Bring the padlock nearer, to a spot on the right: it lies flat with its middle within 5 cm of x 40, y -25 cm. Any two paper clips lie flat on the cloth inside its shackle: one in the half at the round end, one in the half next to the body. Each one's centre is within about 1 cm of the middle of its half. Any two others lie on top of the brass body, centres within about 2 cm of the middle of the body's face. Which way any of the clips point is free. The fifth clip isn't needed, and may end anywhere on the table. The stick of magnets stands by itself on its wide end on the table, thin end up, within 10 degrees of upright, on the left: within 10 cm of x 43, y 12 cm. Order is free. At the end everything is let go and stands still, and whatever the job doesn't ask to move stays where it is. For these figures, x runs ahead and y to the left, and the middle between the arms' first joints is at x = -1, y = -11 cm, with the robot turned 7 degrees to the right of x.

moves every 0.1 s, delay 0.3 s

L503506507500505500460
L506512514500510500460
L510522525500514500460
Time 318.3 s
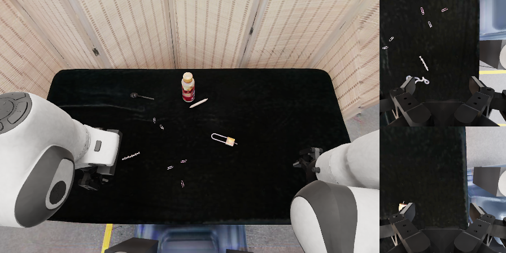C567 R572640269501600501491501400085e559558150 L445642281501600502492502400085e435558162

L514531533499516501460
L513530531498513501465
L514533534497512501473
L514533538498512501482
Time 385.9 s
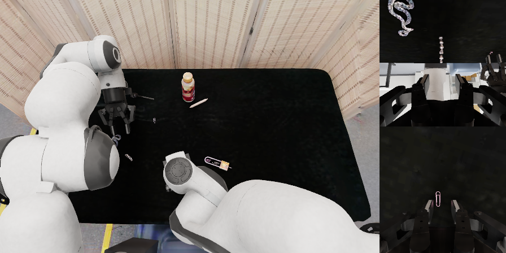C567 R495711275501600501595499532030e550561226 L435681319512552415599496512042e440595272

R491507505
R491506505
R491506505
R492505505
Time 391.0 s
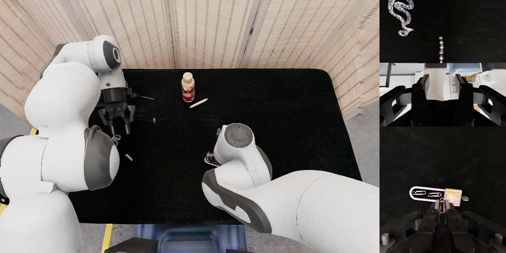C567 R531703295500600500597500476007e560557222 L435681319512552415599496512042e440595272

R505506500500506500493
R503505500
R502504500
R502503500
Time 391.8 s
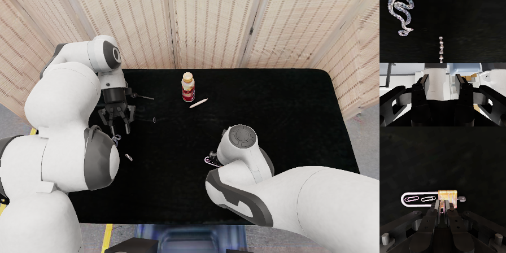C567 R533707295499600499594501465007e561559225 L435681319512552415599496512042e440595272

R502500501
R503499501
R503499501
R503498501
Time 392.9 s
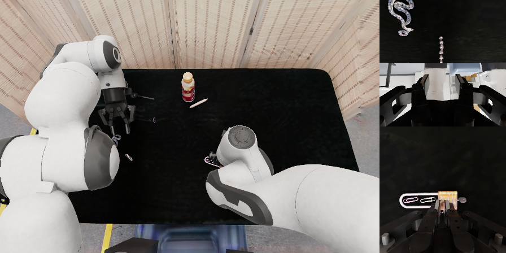C567 R533709295499600499594501465007e561559226 L435682319512552415599496512042e440595272

R501498500
R501498499
R501498499
R501498499
R501498499
R501498499
R501498499
R501498499
R501498499
R501498499
R501498499
R501498499
R501498499
R501499498
R501500498
R501500498
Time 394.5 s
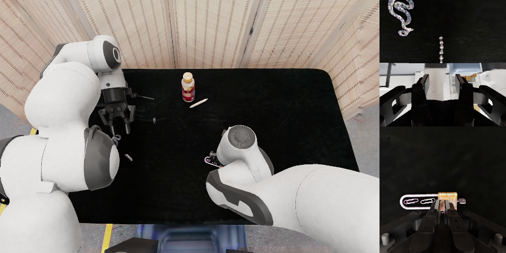C567 R533708296499600500593501465007e561559226 L435682319512552415599496512042e440595272

R501500497
R501500497
R501501497
R501501497499500499523
R501501497499500499523
R500501497499500500522
R500501497499500500513
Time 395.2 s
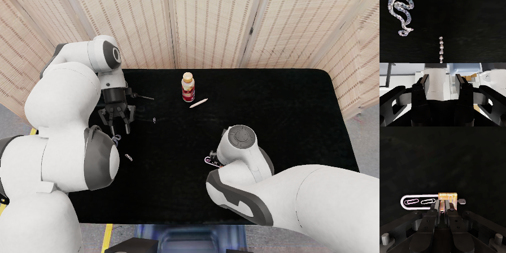C567 R533708296499600500593501465007e561559225 L435682319512552415599496512042e440595272

R501501497
R501501497
R501501497
R501501497
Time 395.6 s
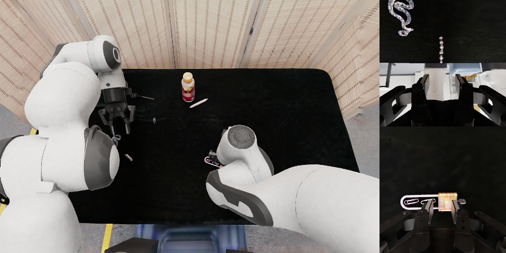C567 R533708296500600500593500465030e561559225 L435682319512552415599496512042e440595272

R501501497
R501501497
R501500498
R501500498
R500492499
R500484499
R500472499500500500540
R499462499500500500540
R500457498500499501537
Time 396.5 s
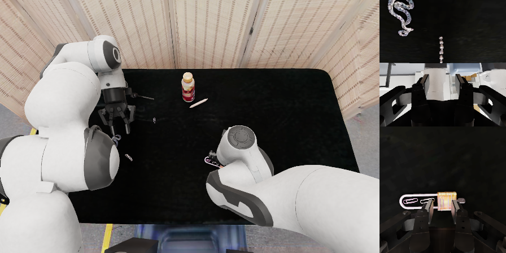C567 R534708295500600500593500464030e561559224 L435682319512552415599496512042e440595272

R501457497500498501528
R501465496500498501519
R501474496499498501510
R501485495
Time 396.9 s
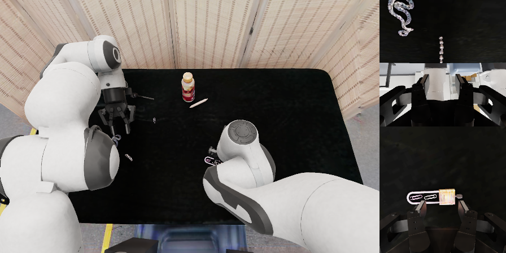C567 R533699296501600500593499463055e560556218 L435682319512552415599496512042e440595272

R500493496
R499498496
R499501497499498502500
R498501497499498502500
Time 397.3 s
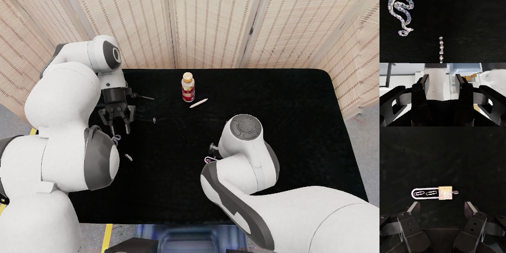C567 R534691296502600501593499463070e558553210 L435682319512552415599496512042e440595272

R498500498499498502500
R498500499499498502500
R498499499
hold
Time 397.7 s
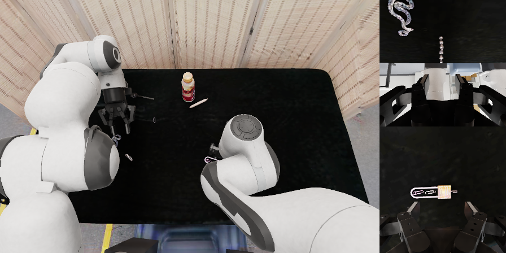C567 R534691296502600500593498463070e558553209 L435682319512552415599496512042e440595272

hold
hold
hold
hold
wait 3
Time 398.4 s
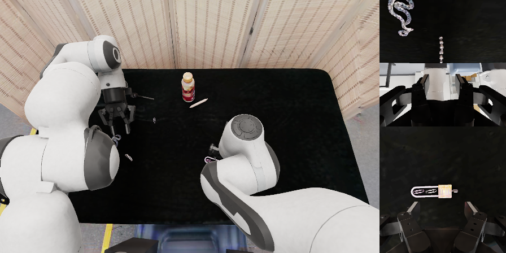C567 R534691295501600500593499464070e558553209 L435682319512552415599496512042e440595272

hold
hold
hold
hold
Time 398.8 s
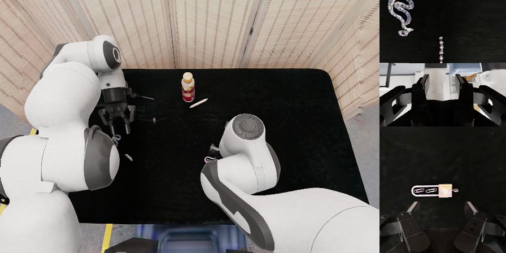C567 R533690295500600500594500465070e558553209 L435682319512552415599496512042e440595272

hold
hold
hold
hold
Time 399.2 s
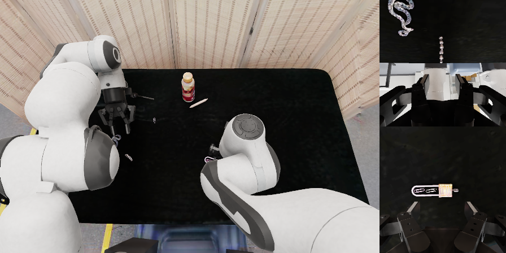C567 R533690295500600500594500465070e558553209 L435682319512552415599496512042e440595272

hold
hold
hold
hold
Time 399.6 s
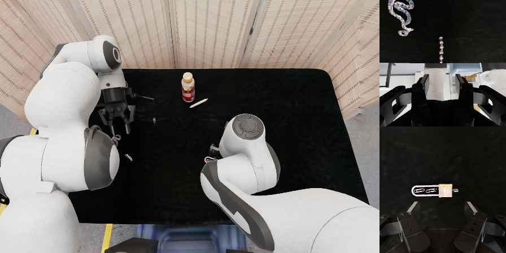C567 R533690295500600500594500465070e558553209 L435682319512552415599496512042e440595272

hold
hold
hold
hold
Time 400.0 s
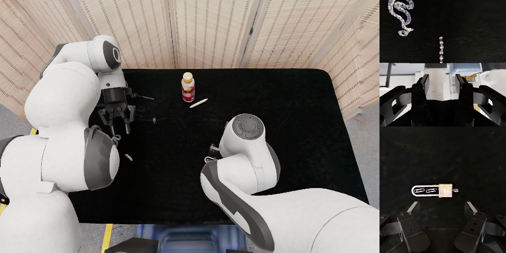C567 R533690295500600500594500465070e558553209 L435682319512552415599496512042e440595272

done
